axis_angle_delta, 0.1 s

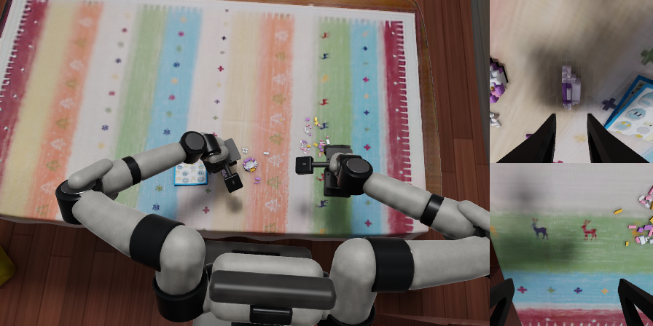R 302 -182 136, 0 0 -100, 100 -1 0, 89. L 351 125 37, 0 0 -100, -47 88 0, 26. Camera -4 39 1221, 29 1 -96, 5 -100 0

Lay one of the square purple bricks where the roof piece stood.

left position: 0.5 0.3 1.1; rotation: 0.32 -0.19 -0.93 0.3; gripper: 2.7
